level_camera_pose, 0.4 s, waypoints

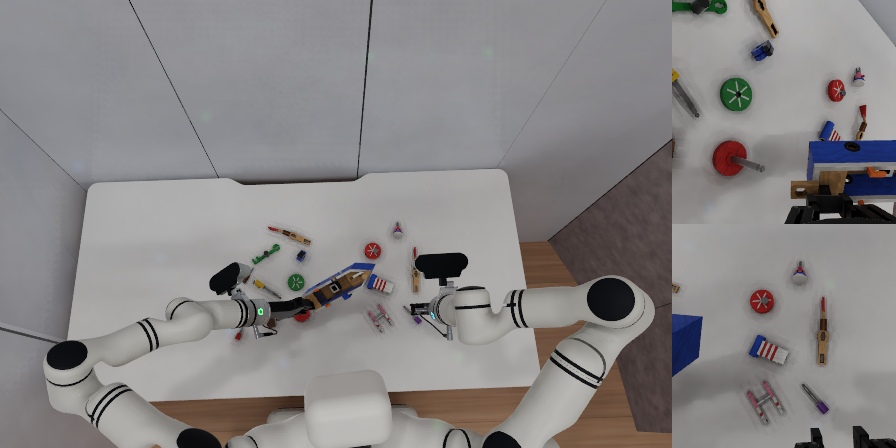R 199 1145 219, -5 98 19, 100 3 8, 30. L -71 1200 229, 63 76 18, 72 -65 25, 24. Camera 1350, 0 94 34, 100 0 0
R550786305495598519600503508030 L482800307563576518572435525024

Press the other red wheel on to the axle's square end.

L476801306560572535578438493007
